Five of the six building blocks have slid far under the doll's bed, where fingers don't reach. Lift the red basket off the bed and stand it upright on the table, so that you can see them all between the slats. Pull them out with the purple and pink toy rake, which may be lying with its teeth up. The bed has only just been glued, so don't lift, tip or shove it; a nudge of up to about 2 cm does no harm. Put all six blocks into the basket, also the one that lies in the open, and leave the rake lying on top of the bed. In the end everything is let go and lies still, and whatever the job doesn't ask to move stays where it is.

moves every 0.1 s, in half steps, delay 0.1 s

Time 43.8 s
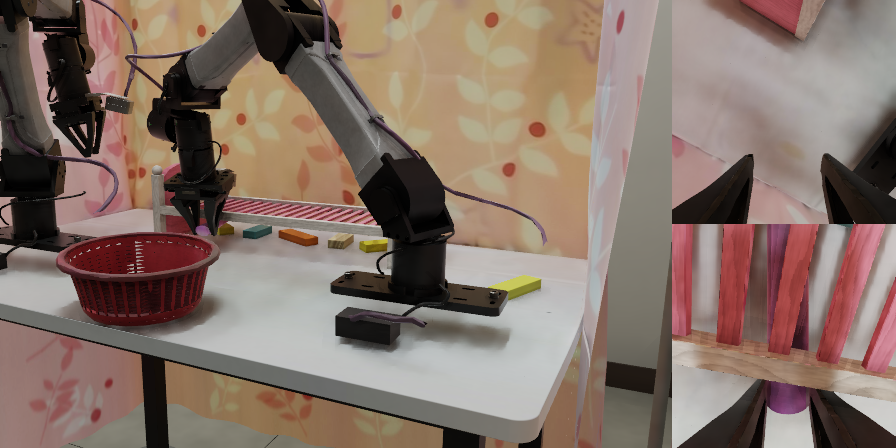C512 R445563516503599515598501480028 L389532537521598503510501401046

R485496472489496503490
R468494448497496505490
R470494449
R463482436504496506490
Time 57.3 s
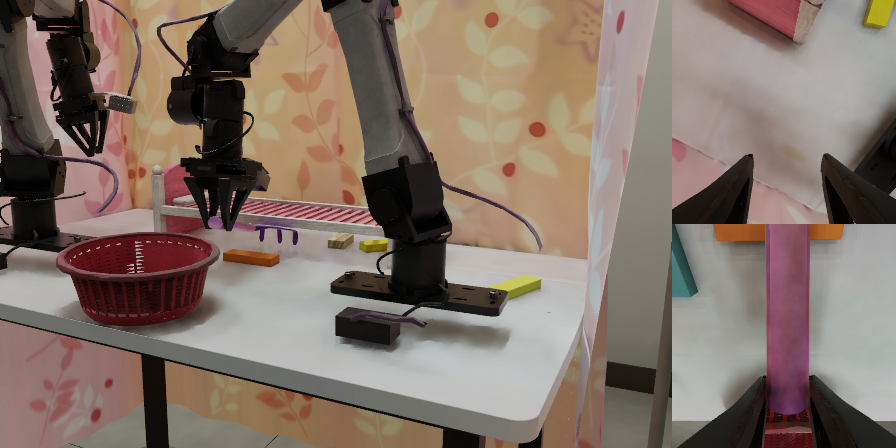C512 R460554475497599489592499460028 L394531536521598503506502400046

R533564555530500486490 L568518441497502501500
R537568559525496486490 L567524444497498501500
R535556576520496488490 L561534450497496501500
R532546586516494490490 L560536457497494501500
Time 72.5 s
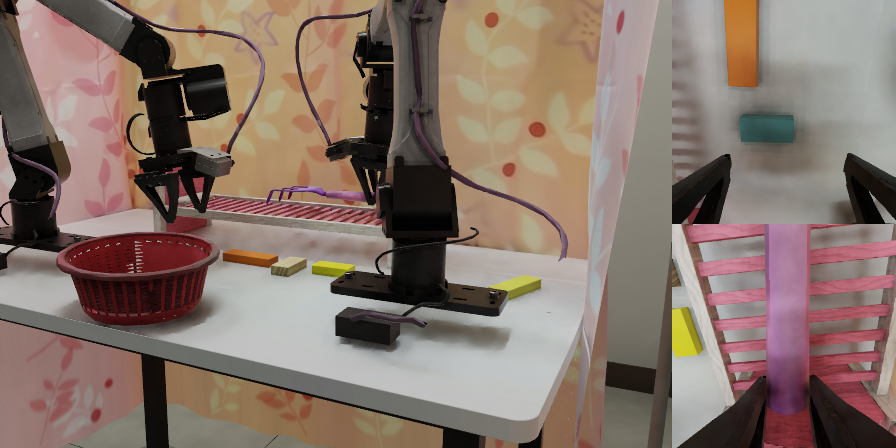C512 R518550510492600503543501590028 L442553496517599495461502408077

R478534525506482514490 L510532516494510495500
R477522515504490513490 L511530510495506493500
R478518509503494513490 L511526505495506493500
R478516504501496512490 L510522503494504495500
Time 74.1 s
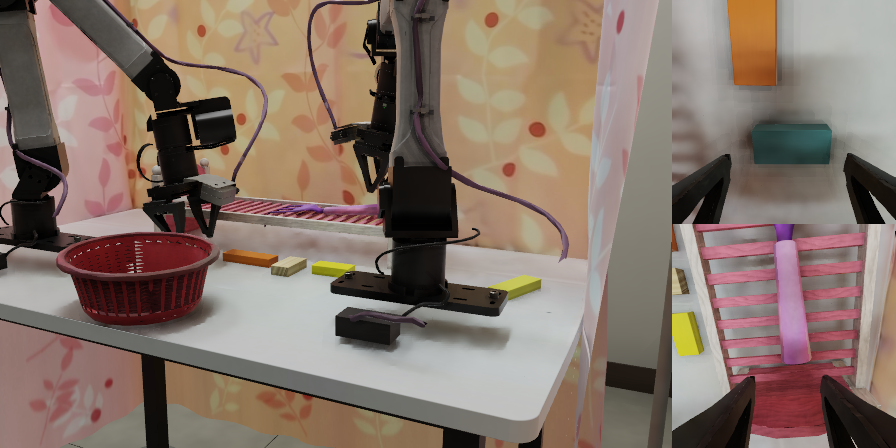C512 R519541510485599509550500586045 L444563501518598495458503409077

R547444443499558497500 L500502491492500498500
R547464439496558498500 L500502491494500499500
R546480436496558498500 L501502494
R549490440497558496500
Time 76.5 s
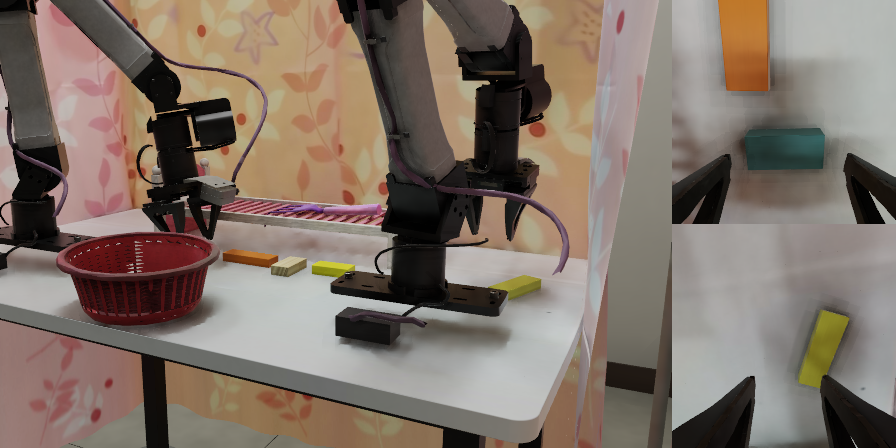C512 R557554464507599515581504442045 L444564500518598491458500409077

R538518483502530487500
R535520489502524487500
R532526485501524489500
R530524486500522491500
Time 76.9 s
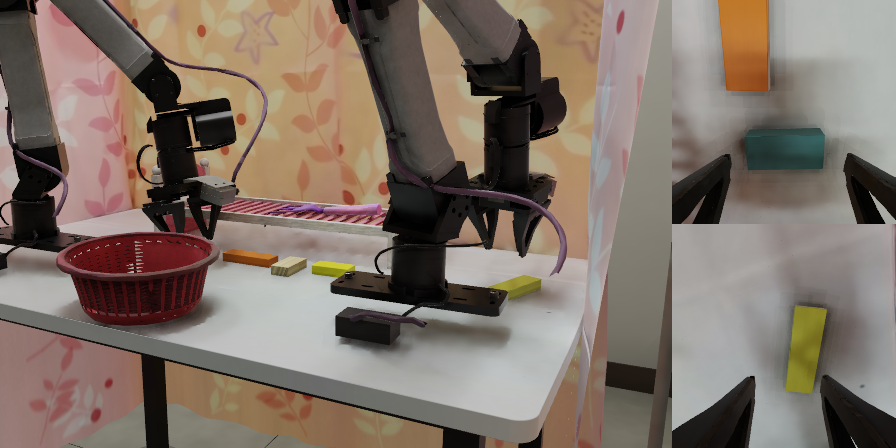C512 R560558461509598515574504432045 L444564500518598491458500409077

R529512492501516489500
R526508498501512489500
R521510498501510489500
R518514496498508490500
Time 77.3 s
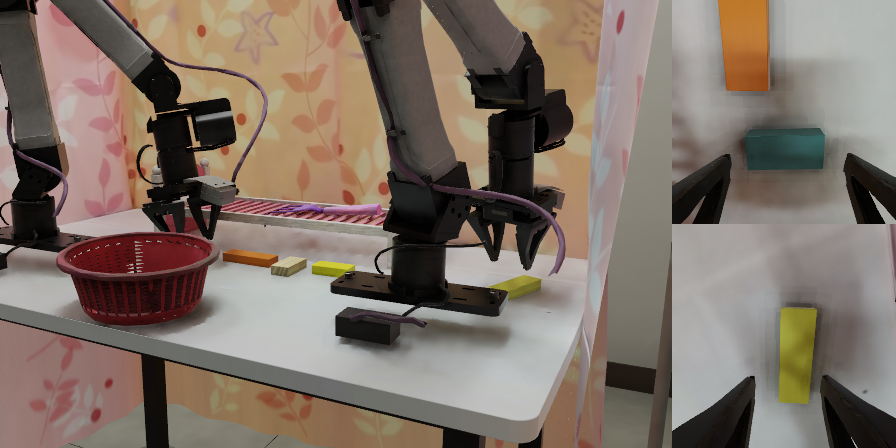C512 R561562461510598515570504429045 L444564500518598491458500409077

R517514493498508490500
R519512494498508490500
R520510497498508490500
R520504497498508490500
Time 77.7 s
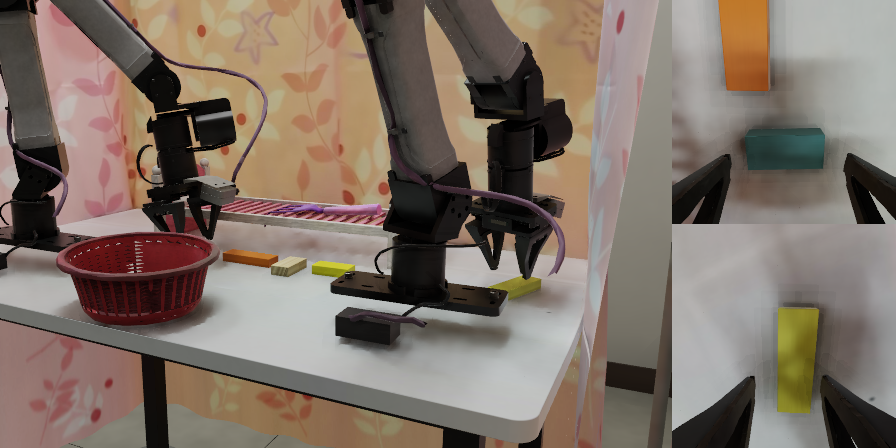C512 R561564460510598515570504429045 L444564500518598492458500409077

R518500496498508490500
R518496496498508490500
R516496495497506492500
R514496494497506492500
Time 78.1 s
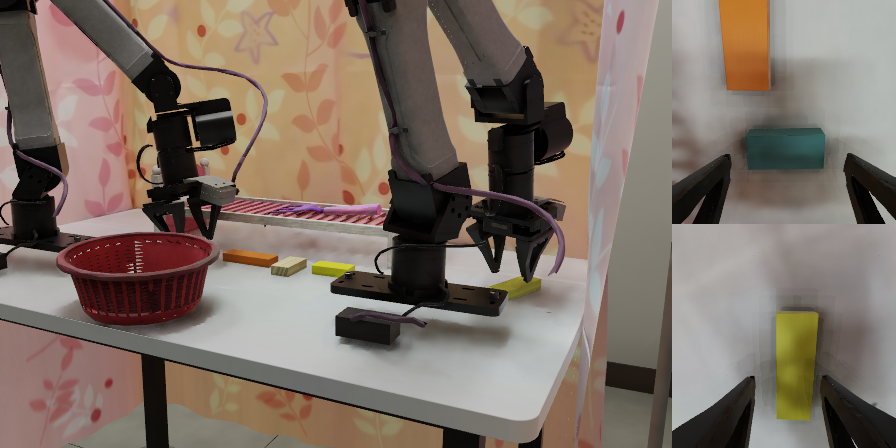C512 R562565461511598516570504428045 L444564500518598492458500409077

R514496494497506492500
R512494495499506493500
R509496496498504495500
R505496498
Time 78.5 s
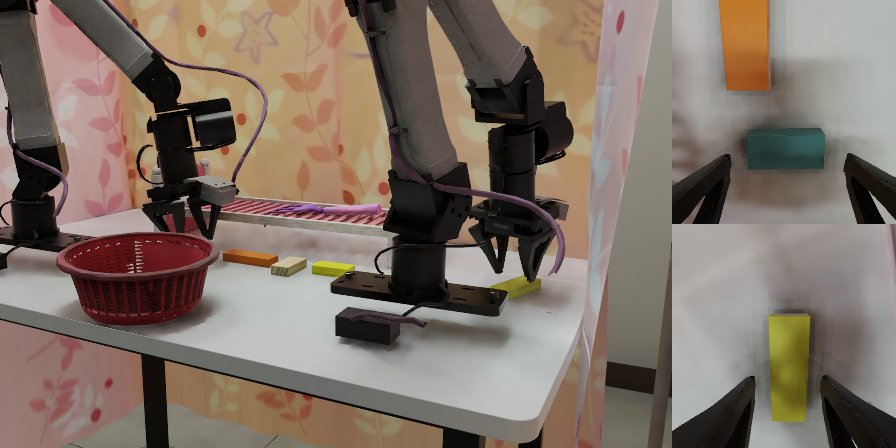C512 R563565460514598514568501427045 L444564500518598492458500409077

hold
hold
hold
hold
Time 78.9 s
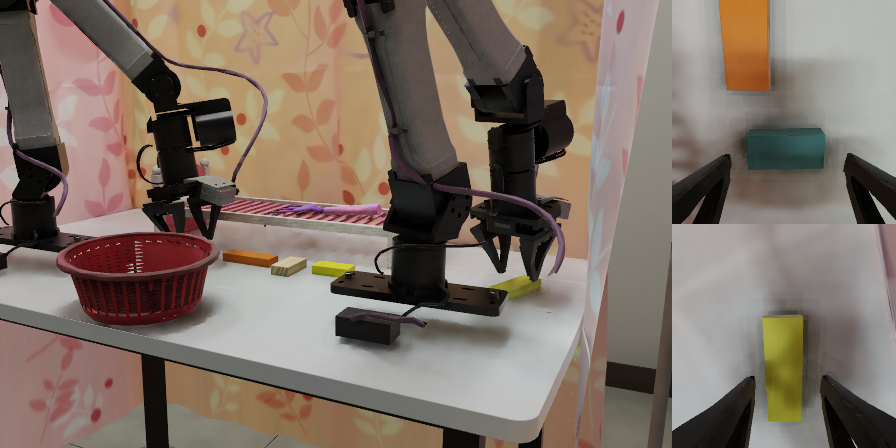C512 R564565460515598514567500426045 L444564500518598492458500409077

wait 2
L500512500
L499526502500498500500
L499532502
L500534500
L505526503
L508522502501498494500
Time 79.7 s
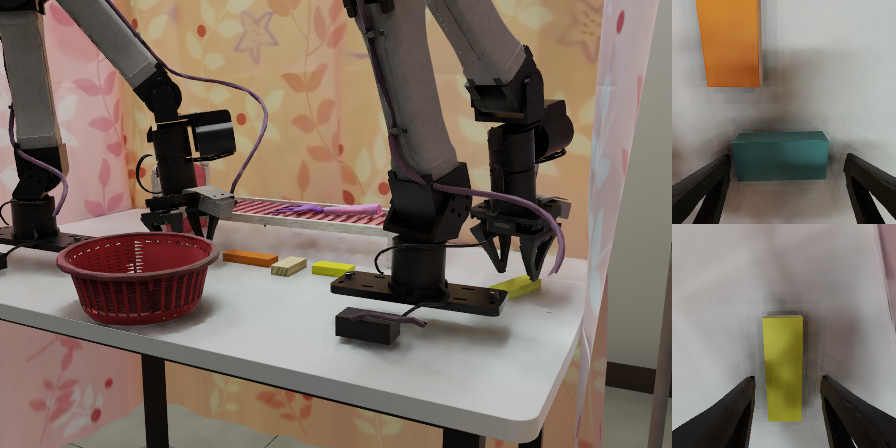C512 R564565460515598514567500426045 L443569500516598491458499409077

L508514502
L505508503
L502508501501498498460
L500508500501498498460
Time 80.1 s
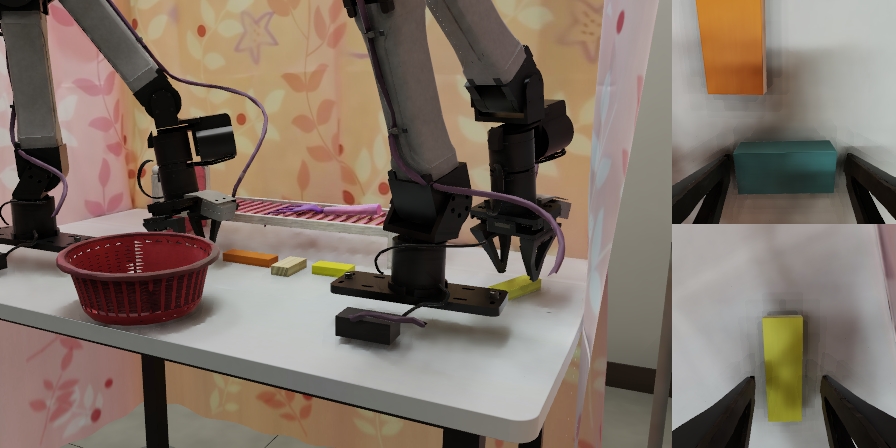C512 R564565460515598514567500426045 L444570500519598492458501409060

L496508500500498500460
L496508500500498500460
L496508498500498500460
L495482497
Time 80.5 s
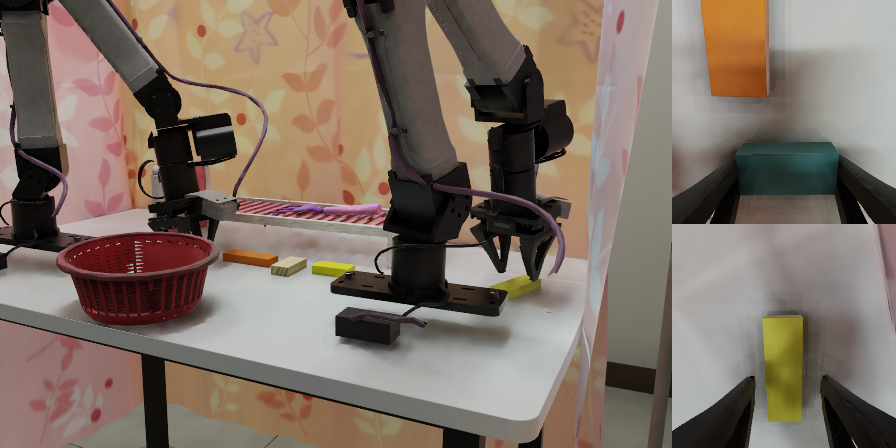C512 R564565460515598514567500426045 L444570500519598492458501409059

L496456495
L494414481
L500372469
L505358446
L493366431
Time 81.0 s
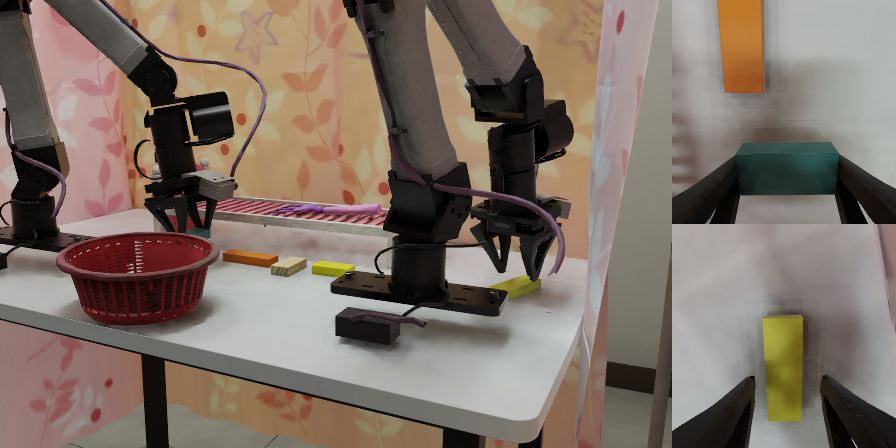C512 R564565460515598514567500426045 L446555496522597493457503410059

L476404425495496509490
L469430428496492512490
L472452427498490508490
L481458423500490504490
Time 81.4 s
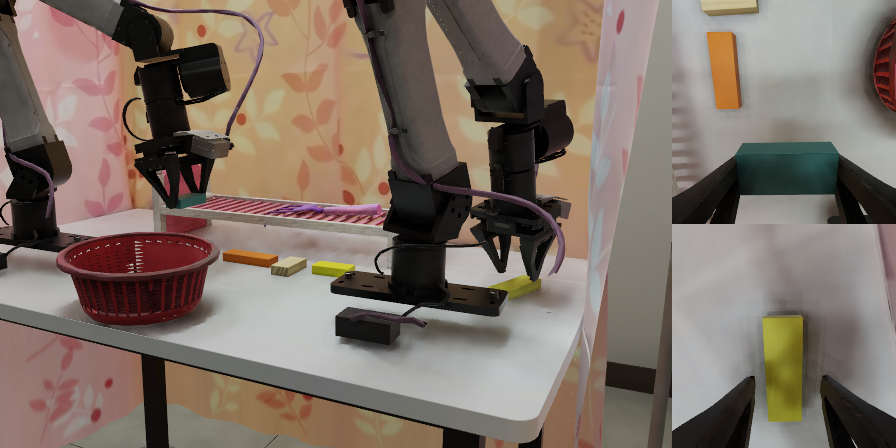C512 R564565460515598514567500426045 L444544483518598491455500411059

L491464421500490500490
L498466420500488496490
L502476422500486496490
L502486420499486497490
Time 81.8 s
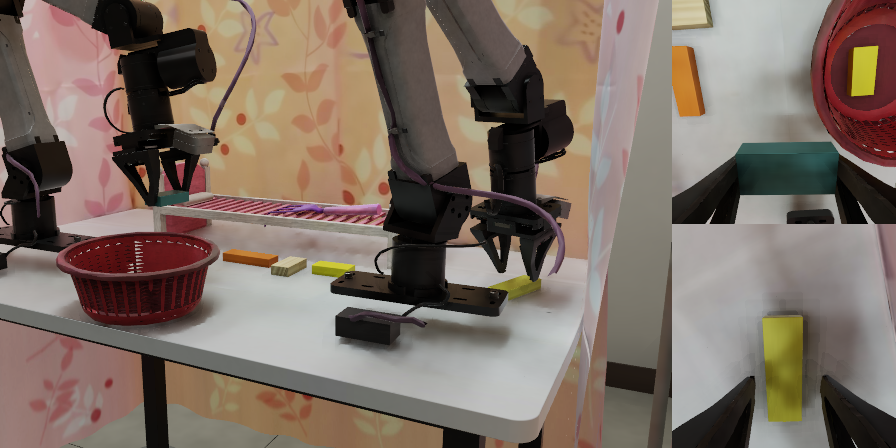C512 R564565460515598514567500426045 L441542469517598491454499411059

L506492422499486497490
L510492420498488495490
L514490415497488492490
L516490412497488489490
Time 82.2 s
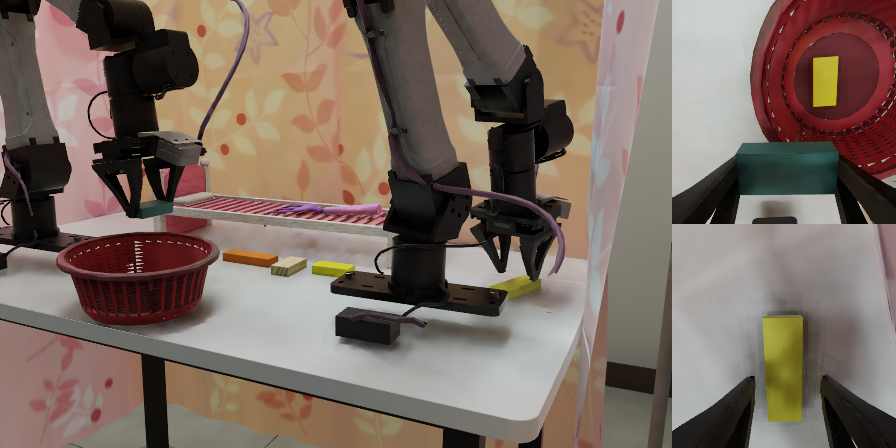C512 R564565460515598514567500426045 L439544456514599492455499411059

L517498414497490489490
L518508417497490489490
L518528433496490491490
L521540446494490490490
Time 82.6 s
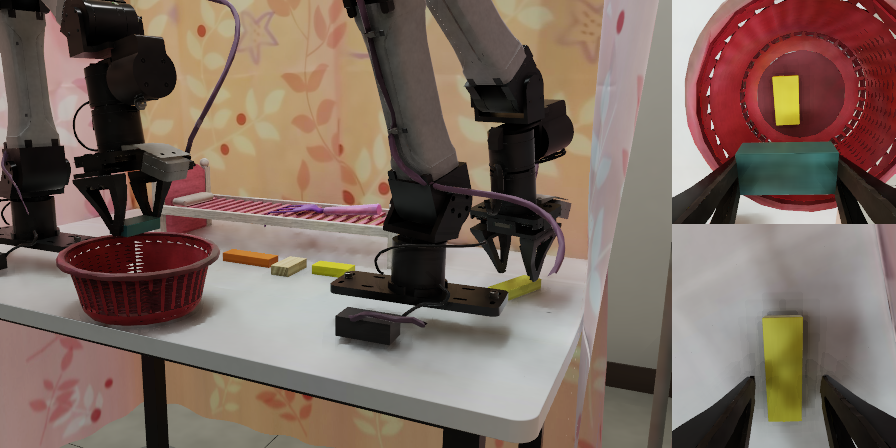C512 R564565460515598514567500426045 L438548443514599493456500410059

L522528466495492488490
L516532481497494489490
L513534488497496492490
L511536492499498493490
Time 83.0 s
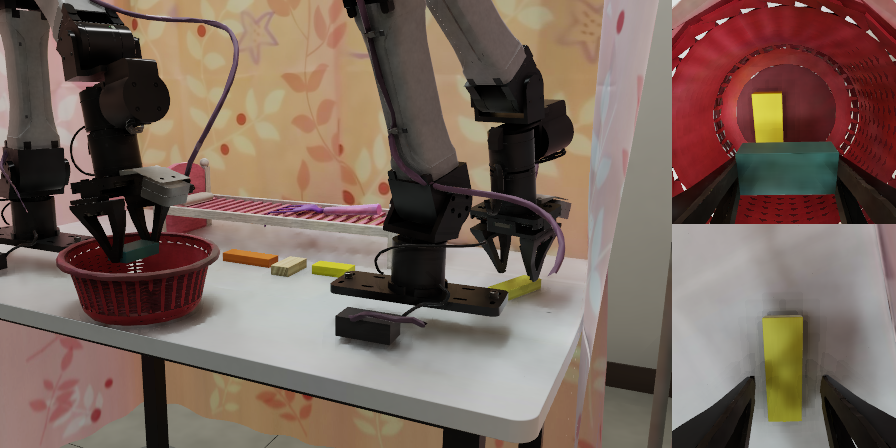C512 R564565460515598514567500426045 L440555440516598492459499409059

L511532492498500495490
L512524490499500493490
L512518490497500492490
L511516492499500493490
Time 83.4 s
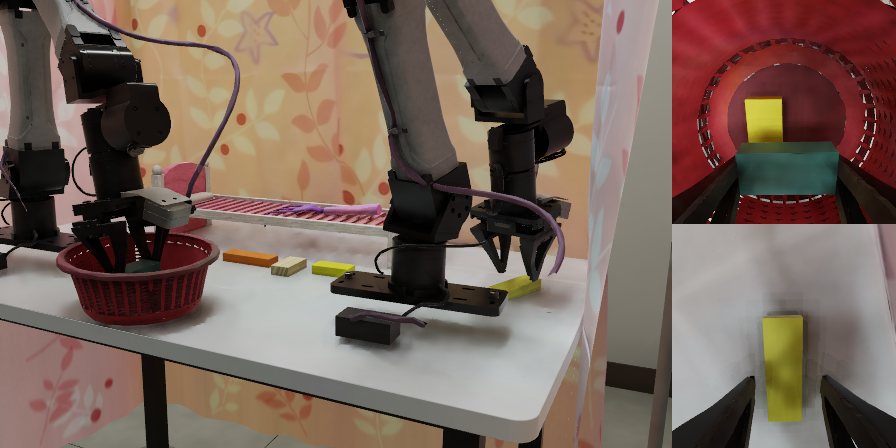C512 R564565460515598514567500426045 L440560440517598492459499409059

L509514496
L509512496
L506512496
L506510496
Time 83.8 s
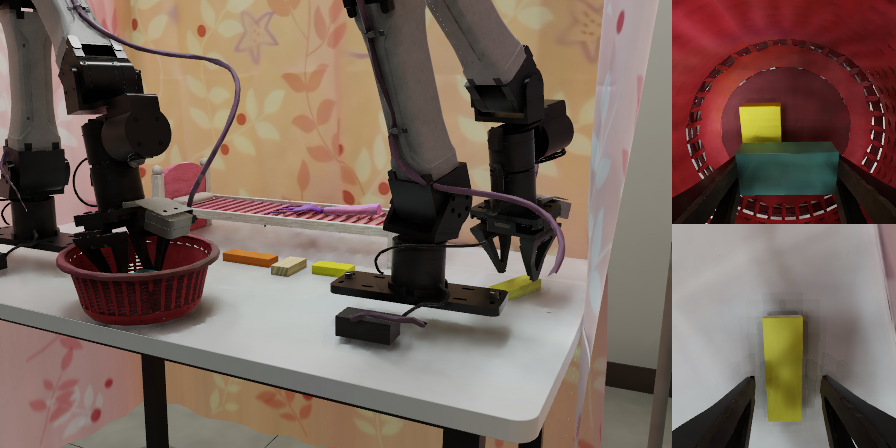C512 R564565460515598514567500426045 L440563440517598492460499409059

L506506496
L506500496
L505498498
L503498499
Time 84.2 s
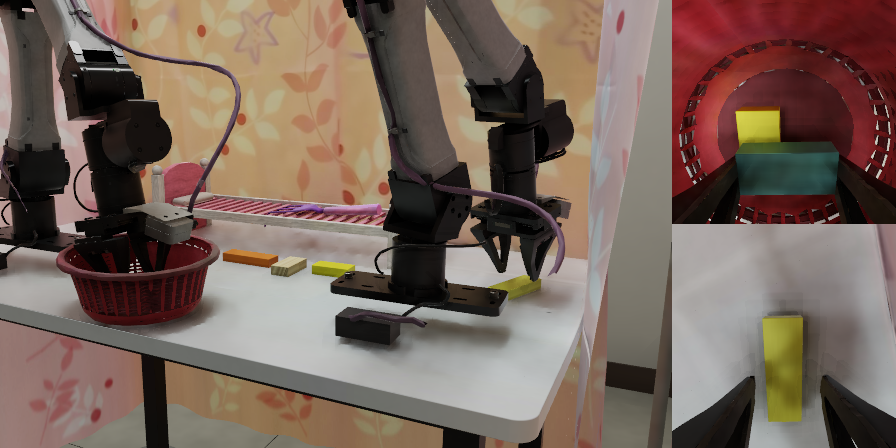C512 R564564460515598514567500426045 L441564439518598491460499409059

hold
hold
hold
hold
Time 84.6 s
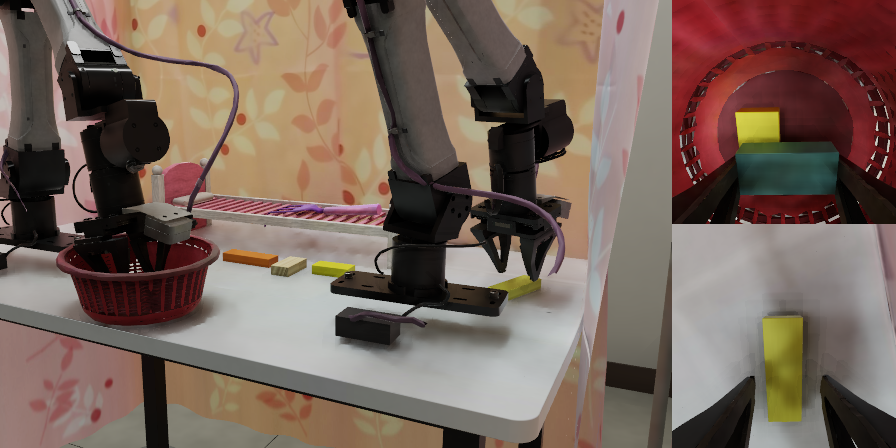C512 R564564460515598514567500426045 L441564439519598492459500409059

hold
hold
hold
R497514501 L501498498498500499514
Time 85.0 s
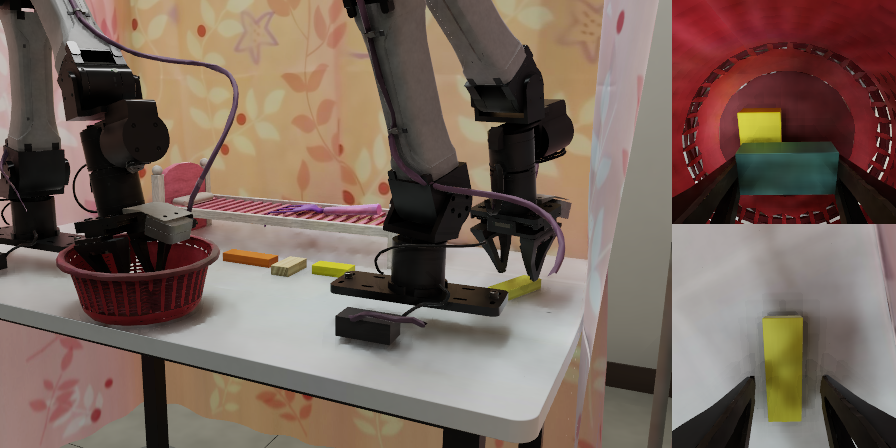C512 R564564460515598514567500426045 L441564439519598492459501409059

R496526503 L500498500499500502512
R495534502 L500498500499500502511
R492540498
R491538495 L500474500
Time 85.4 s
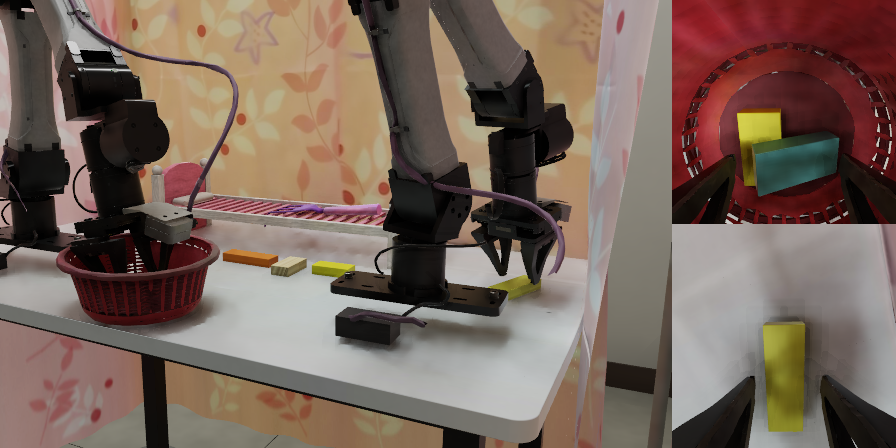C512 R564567460515598514568500426045 L441564439519598492459501409070

R493534496 L500450500
R495526497 L504422502
R493518496 L509398500
R493514496 L506396505
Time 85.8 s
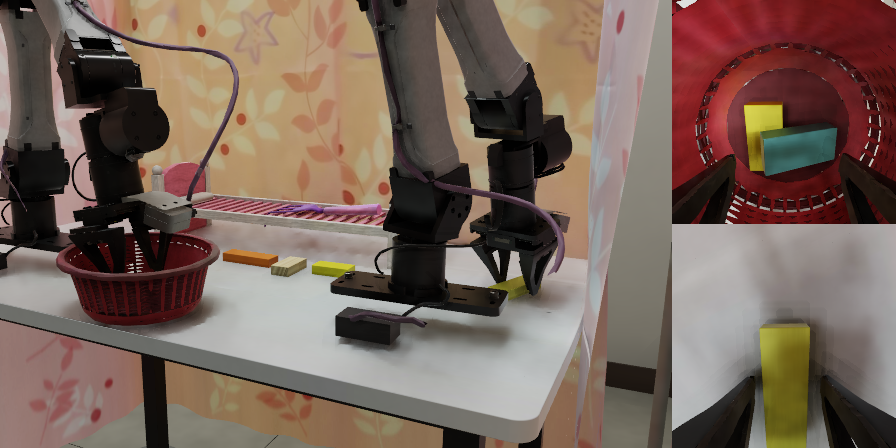C512 R565570461516598514568500426045 L441557439519598492459501409070

R489514495499502502460 L507410530500502500492
R488514492498502504460 L511424553503502504492
R487514491498500504474 L505450547503504504500
R487514491498500504474 L511460548500506504493
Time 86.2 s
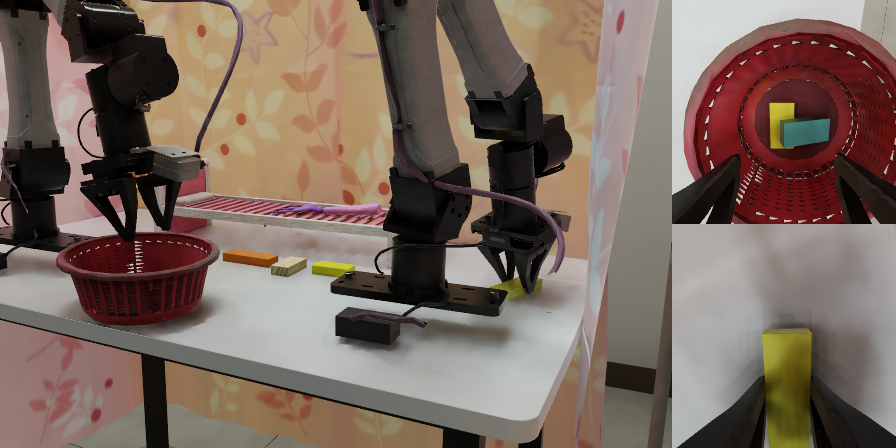C512 R565570461516598515568500426028 L445545445521598493462501407063

R487514491498500504474 L516466553498508504493
R487488491 L527472566497508501492
R484462492 L534474569496508498495
R473436495498494504490 L530482556496512498495
